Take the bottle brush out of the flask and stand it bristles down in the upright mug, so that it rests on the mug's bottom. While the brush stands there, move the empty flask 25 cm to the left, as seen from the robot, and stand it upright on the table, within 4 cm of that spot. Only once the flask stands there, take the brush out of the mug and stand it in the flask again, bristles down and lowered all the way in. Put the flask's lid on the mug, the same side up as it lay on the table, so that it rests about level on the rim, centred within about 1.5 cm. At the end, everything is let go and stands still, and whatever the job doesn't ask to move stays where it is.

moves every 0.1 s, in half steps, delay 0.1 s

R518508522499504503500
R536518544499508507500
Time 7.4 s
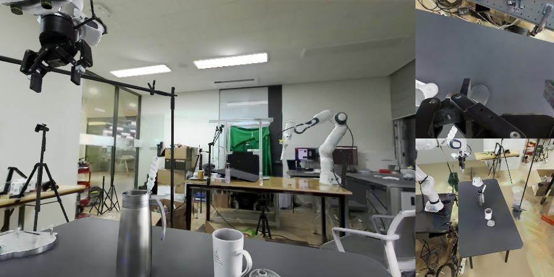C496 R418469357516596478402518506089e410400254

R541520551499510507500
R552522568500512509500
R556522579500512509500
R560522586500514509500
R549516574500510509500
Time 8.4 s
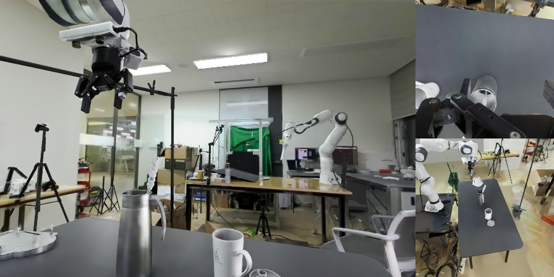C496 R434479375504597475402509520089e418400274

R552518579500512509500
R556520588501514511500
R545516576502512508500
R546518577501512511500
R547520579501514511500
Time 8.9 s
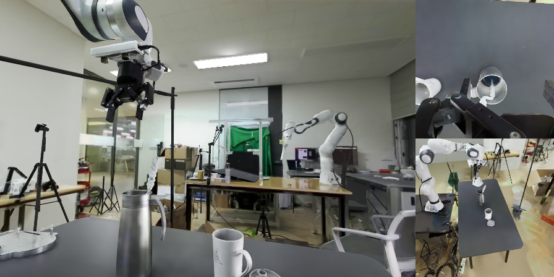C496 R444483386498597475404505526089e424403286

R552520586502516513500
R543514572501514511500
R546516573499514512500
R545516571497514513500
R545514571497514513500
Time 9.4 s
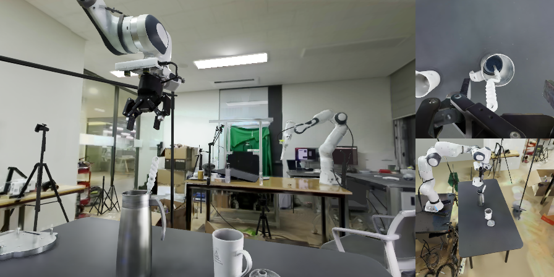C496 R453488397492597476405500532089e431409298

R542514566496514511500
R536512558496514511500
R529508548496512509500
R523502540497510508500
R517498534496510506500
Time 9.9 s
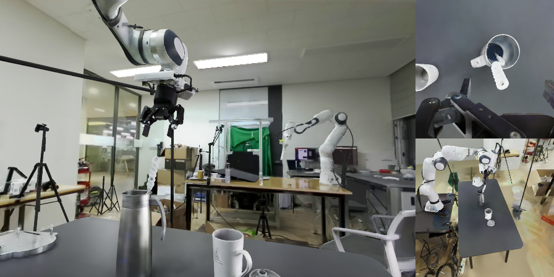C496 R461492407486596477407496538089e437417308

R513496529496510506500
R510496524496508506500
R511498521498508505500
R513500520498508505500
R512498519498508505500
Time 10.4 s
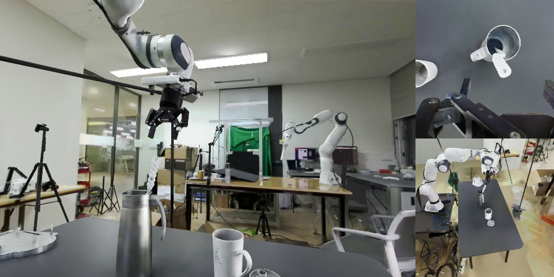C496 R463493411484596477408494540089e440421313

R507496514497508504500
R503496510497506504500
R500494504497506504500
R499494503497506504500
R498492501497506504500
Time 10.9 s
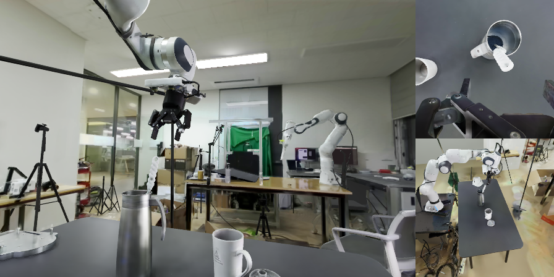C496 R465493413483596477409494541089e441424315

R498492501497504504500
R498494501497504504500
R498494501497504504500
R498494501497504504500
R498494501497504504500
R498494501497504504500
R498494501497504504500
R499496503
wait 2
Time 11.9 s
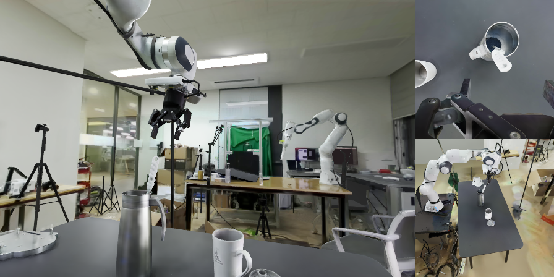C496 R464492413481595476410493542089e441424316

hold
hold
hold
hold
R487526496498498492463
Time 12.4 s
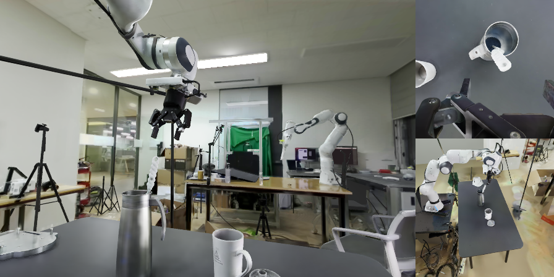C496 R464492413481595476410493543089e441425317

R475554490499496485463
R475556490499496485467
R478566487500496482477
R485560479501496484487
R492556475503496485500
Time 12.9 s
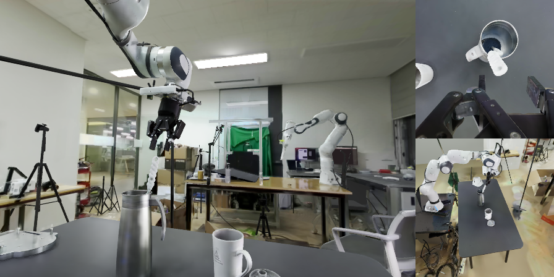C496 R460501414484595474410496542054e440425317

R495544473504496487500
R497536472503496487500
R500528473504496489500
R501524475504496489500
R503522479504496491500
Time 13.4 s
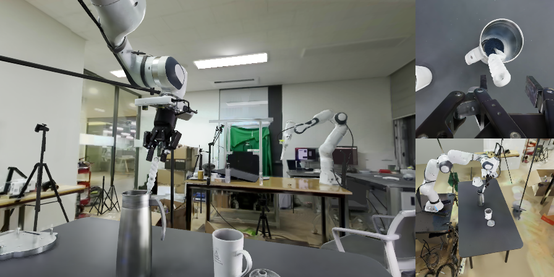C496 R459509412486595473409498542052e439424316

R503520479504496491500
R503518480504496491500
R503518480504496491500
R504514482504496491500
R504510482504496491500
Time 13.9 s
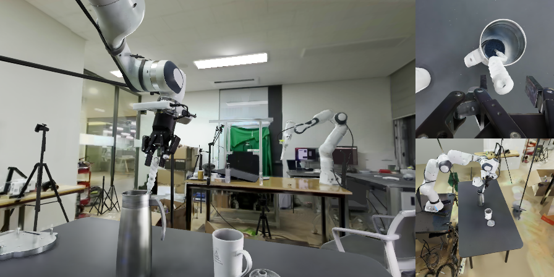C496 R458513411486595473409499542052e438423315

R505504484504496491500
R506502486504496491500
R506500486504496491500
R507500487504496491500
R507500487504496491500
R507500487504496491500
R507500487504496491500
R507500487504496491500
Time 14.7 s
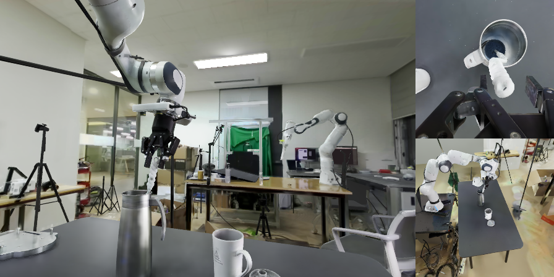C496 R458513411487596474409499542052e438422315

R503502485503498492500
R497506481
R495512482
R495516487
R496518488
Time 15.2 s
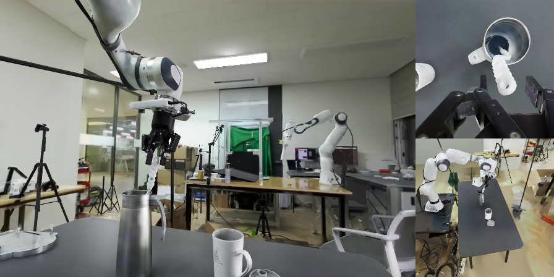C496 R459511410490597476409501541052e437420313

R497518490
R497518490
R498516492
R496516493
R496516493
R496516493498498501460
R496516493498498501460
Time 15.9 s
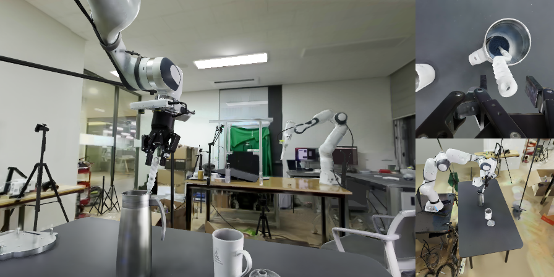C496 R459512410491597476409501541050e437420312

R495516491496498502460
R495514491496498500462
R495514491496498500472
R495514491496498500478
R497514490496500502478
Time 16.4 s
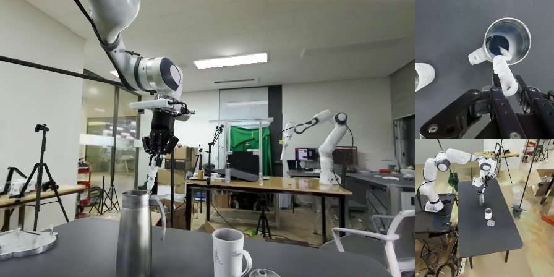C496 R459512410491597477409501541023e437419312

R497514490496500502478
R497514490
R495514491
R495514491
R495514491
R492488479502500499490
R488462468509500495490
R485432458515500495490
R485404454523500493490
R484382450527500491490
R483376448529500492490
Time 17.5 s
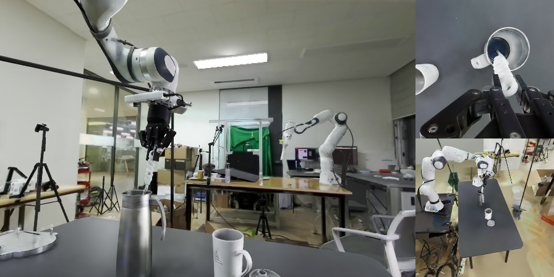C496 R458505405494598481409502541023e433413304

R482376446528500493490
R483380448529500494490
R488374459525500496490
R492364471521500496490
R496352484515498499490
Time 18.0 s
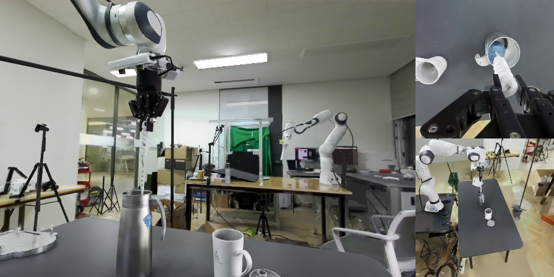C496 R455483396500600495409502542023e425403285

R496342493508498503490
R499336498
R505330509500496504490
R539350511500496504490
R574370514500496504490
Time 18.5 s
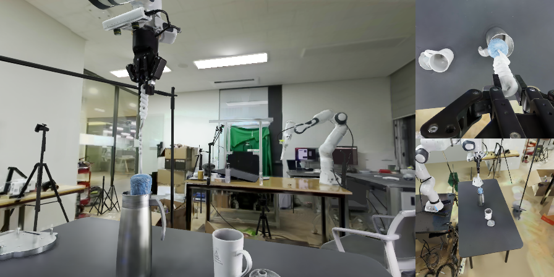C496 R455457393502600501410502543023e423401278

R600418516498494505490
R612458517498494505490
R613484519496494506490
R580492520496494505490
R573498516497492504490
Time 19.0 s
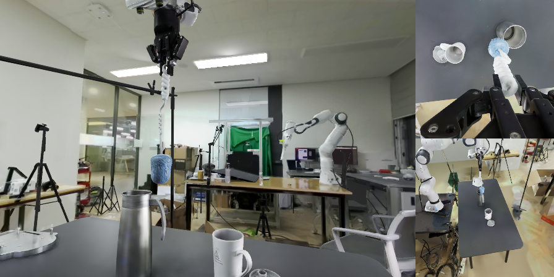C496 R472446391501600501410501544023e427402282

R573500515499492503490
R584504511499492503490
R571498511501494502490
R573510512501494502490
R575520516503492501490
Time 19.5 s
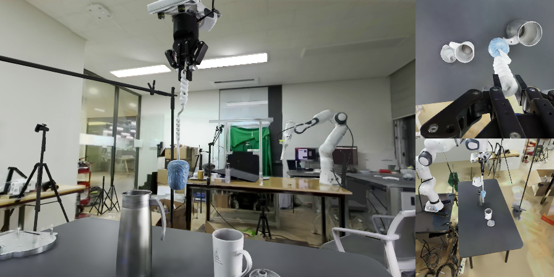C496 R484450390500600499410500544023e432404287

R582530516503492501490
R568522519504494500490
R568530519504494500490
R571534520504494500490
R577542519504492500490
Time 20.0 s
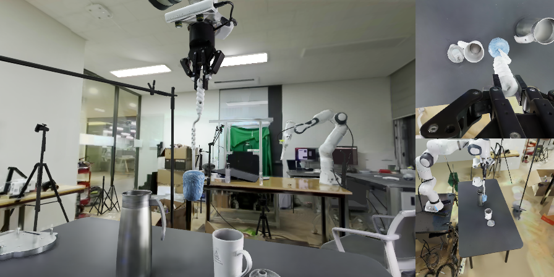C496 R496457389499600498410500544023e436406289

R563532517504492500490
R566538516504494500490
R564538515504494500490
R565538514506494499490
R561536514504494500490
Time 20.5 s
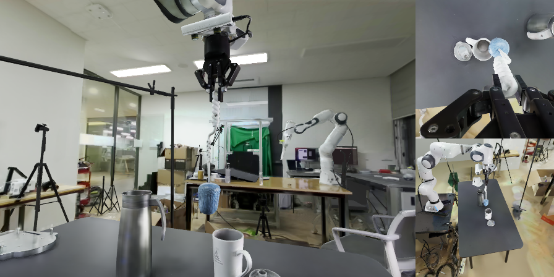C496 R507465389499600498410500544023e440408292

R555530515504494500490
R547522517504494500490
R540516518506492499490
R534510519506492499490
R530506519506494499490
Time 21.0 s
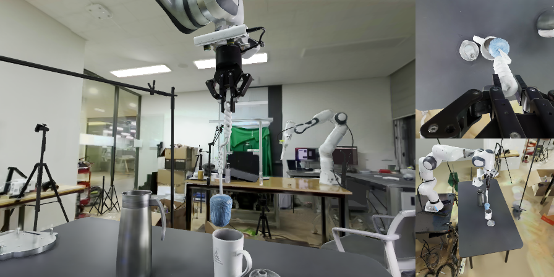C496 R515472389500600498410501544023e443410294

R529504517504494500490
R526504516504494500490
R529504517504494500490
R527502518506494499490
R525498519506494499490
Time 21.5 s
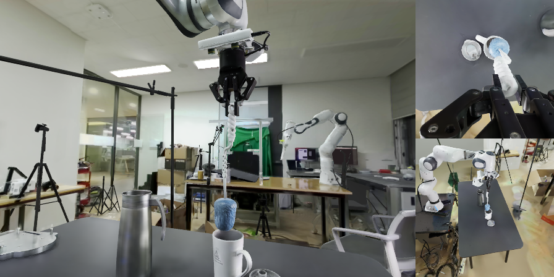C496 R517475388500600498410501543023e444411295

R521496519507494501490
R516494519505494502490
R514492518505494502490
R513492520505494502490
R513490520505494502490
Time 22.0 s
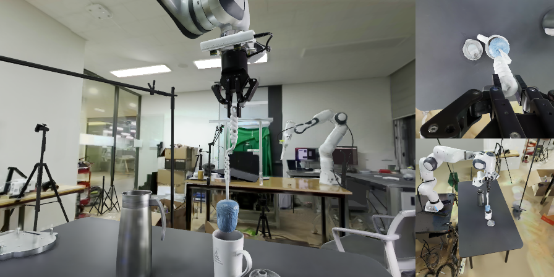C496 R518476388500600498410501543023e445411295

R513490520505494502490
R513490520505494502490
R513490520505494502490
R513490520505494502490
R512490519504494500490
R508492516
R504494512
R500496509
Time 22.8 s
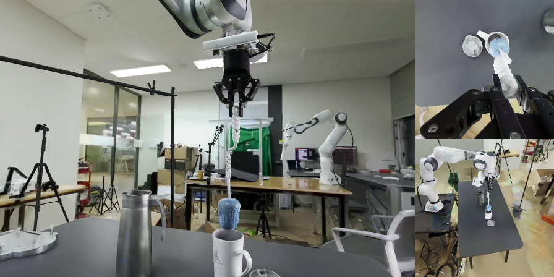C496 R520475390500600499409500541023e446412296

R499496507
R500496504
R500496504
hold
hold
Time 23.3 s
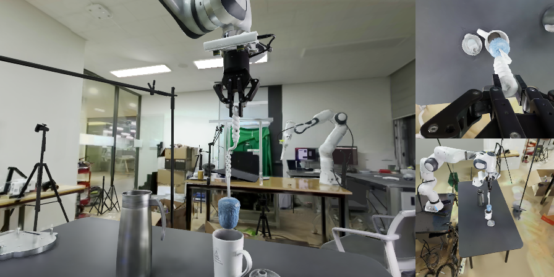C496 R520475391500600500409500541023e446412296

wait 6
R496524497
R493548495
R489576492502502499490
R488594490
R477600476510502493490
R466596464514502488490
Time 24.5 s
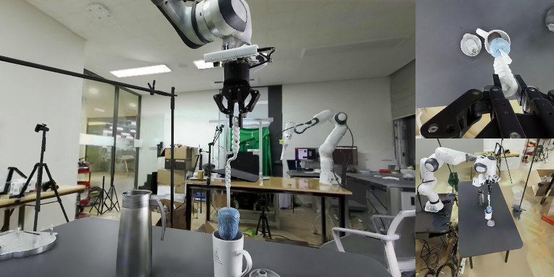C496 R520484392500600500409500540022e446412296

R461566459512502489490
R450556445513504486490
R445548440515504486490
R450540442513504486490
R450542442512506487490
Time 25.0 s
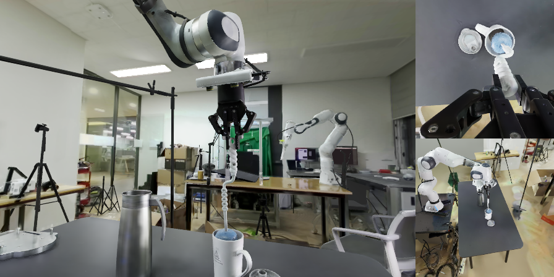C496 R517498389506599508408502540022e442408291

R455540447510506488490
R459538451510506488490
R462534456508506489490
R465526462506506490490
R469520466504506491490
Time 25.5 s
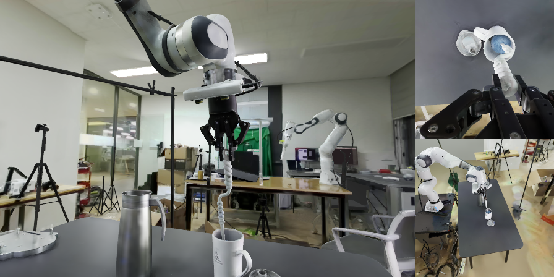C496 R513506384511598514409504541023e437405285

R474518471504504494490
R477516476502504495490
R479518477500504496490
R480522479
R481522480
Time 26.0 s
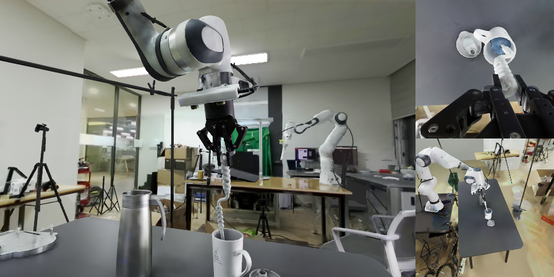C496 R512508383512598516409505541023e436404284

R481522480
R481522480
R481522480
R481522480
R481522480
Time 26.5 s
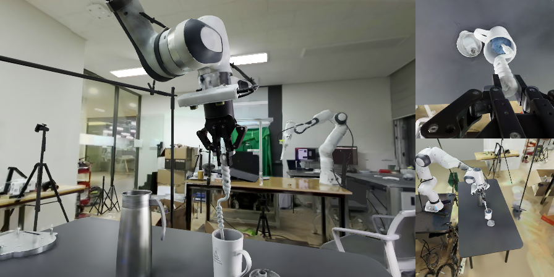C496 R512508383513598516409505542022e436404283

R484522481
R485522483
R487522484
R488520486
R489520488
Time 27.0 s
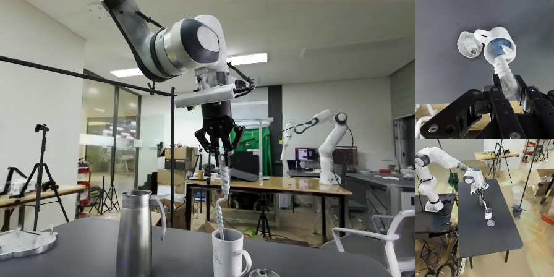C496 R511509382515598517410506542022e435403282

R489520488
R489520488
R489520488
R489520488
R489520488
R489520488
R489520488
R489520488
R489520488498502501530
R489520488498502501530
R489520488498502501530
R495512494500502500521
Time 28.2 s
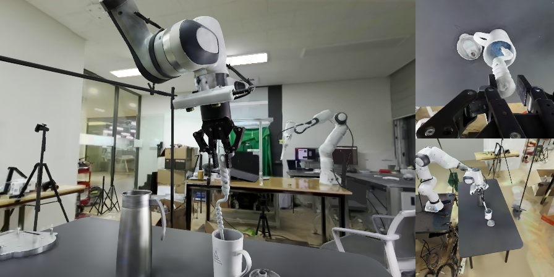C496 R510510381514598516410506542036e435403282

R500500500500502500511
R501496502
R503494501
R503494501
R503494501
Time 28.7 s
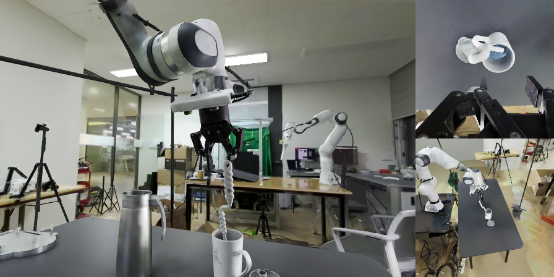C496 R509512380514598515410506543052e434403282

R503494501
R503494501
R503494501
R503494501
R498464496
R494434492
R475400490
R456376484496500502500
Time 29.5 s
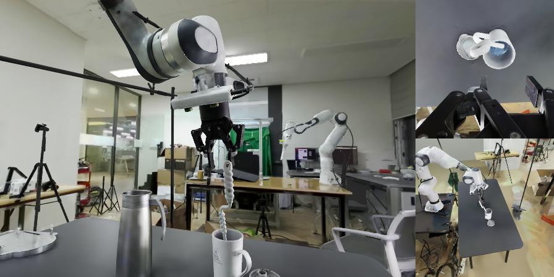C496 R510508381515598516410506543052e433403281

R429398493490500503500
R411430502488498504500
R405464512487498505500
R404498519487500505500
R408514522485500505500
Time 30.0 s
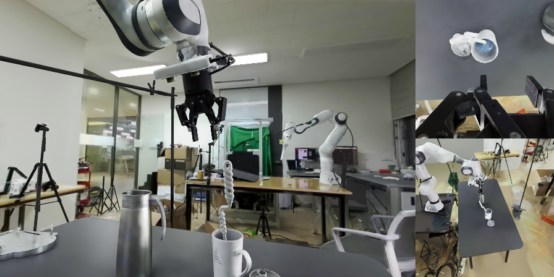C496 R497493383514598514410507543052e427401275

R414522521487500505500
R418530524487500505500
R421540525487500505500
R422546524488500504500
R422548524488500504500
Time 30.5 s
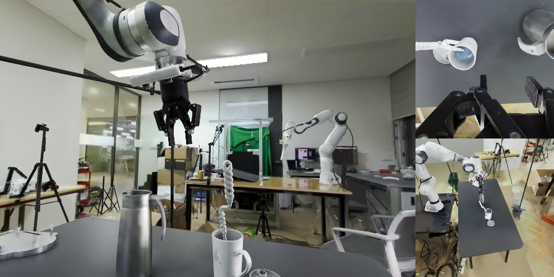C496 R480497388512599509410507542052e425401277

R421550522488500504500
R421548522488500504500
R421548522488500504500
R421548525488500504500
R423546526490500503500
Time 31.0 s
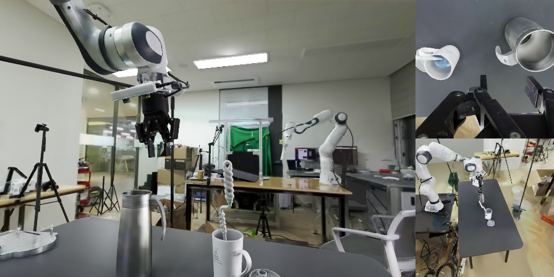C496 R465505393510599504409507542052e425402282

R425546529490500503500
R430542531490500503500
R437538530492500502500
R448532526492500502500
R458526524493500504500
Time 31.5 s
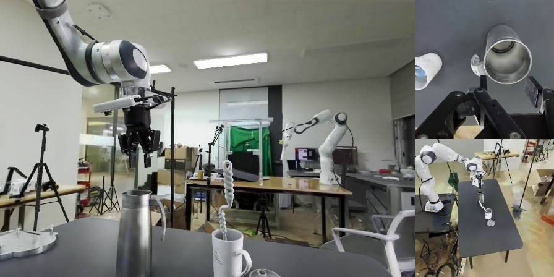C496 R451513398509600501409508541052e425404287

R467520519495500503500
R474516515495500503500
R478514514
R481512512
R481512512
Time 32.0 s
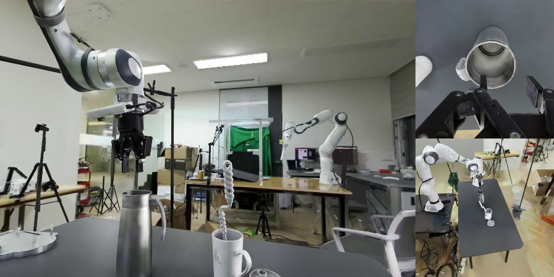C496 R445517400508600499409508541052e425405291

R481510512
R481512512494498501500
R485508510
R490506507
R495504503
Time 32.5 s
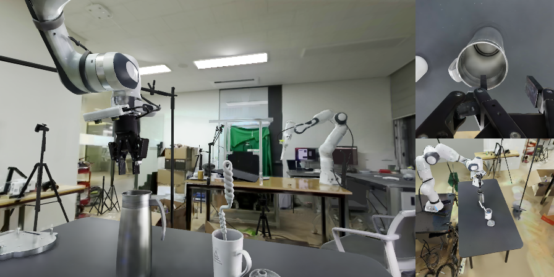C496 R442518402508600499409508541052e426406293

hold
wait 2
R497526499
R497550499
R498548501
R499554503
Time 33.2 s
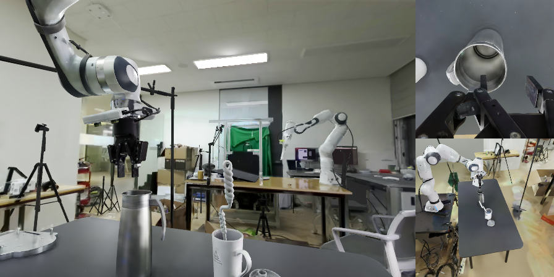C496 R442521401508600496409509541052e426407295

R499552507
R500548509
R499540507
R498536505
R500530504
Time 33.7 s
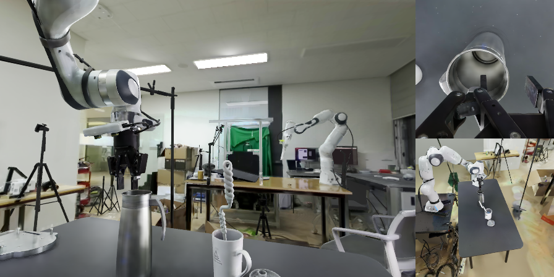C496 R442530402508600494409509540052e428409299

R499528503
R500526500
R500526500
R500526500
R499524498
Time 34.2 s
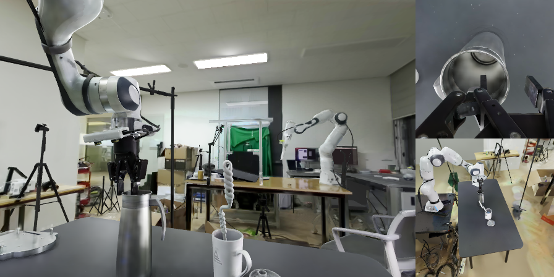C496 R442534402508600494409509540052e429410301

R501518497
R501512497
R501508497
R501506497
R501506497
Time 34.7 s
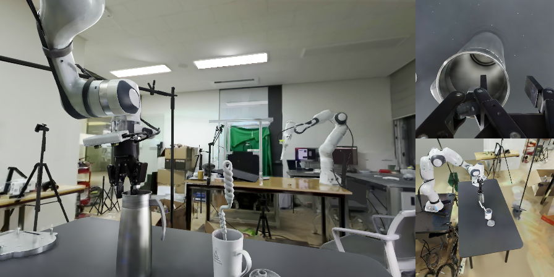C496 R441536402507600495409509540052e429411302

R503504496
R503502496
R503498496
R501496497
R501494497
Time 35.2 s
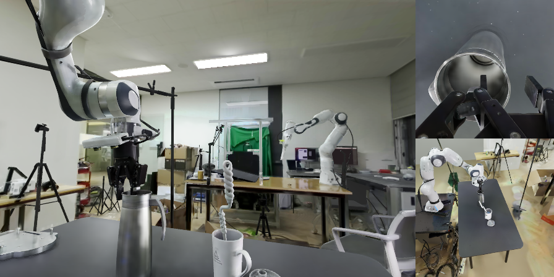C496 R441537402507600496409508540052e429411302

R501494497
R501494497
R501494497
R501494497502500499460
R501494497502500499460
R500496496502500499460
R502494495500500500462
R502494495500500500472
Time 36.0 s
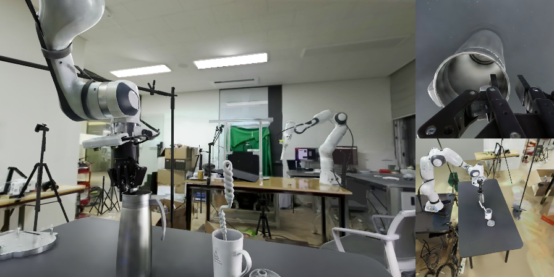C496 R441537403507600497409508540024e429411302

R502494495500500500482
R500494496500500500492
R498494496500500500495
R498494496500500500495
R498494496500500500495
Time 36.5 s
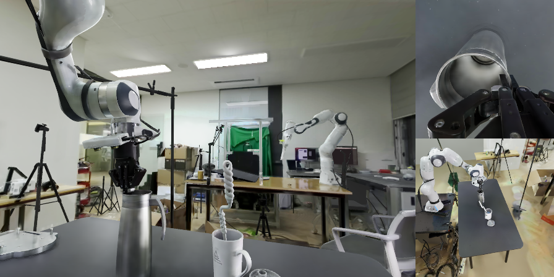C496 R442537403507600497409508541006e429411302

R498494496
R498494496
R498494496
R498494496
R488470499
R480446506
R453446517
R430452526
R418464533
R411476541
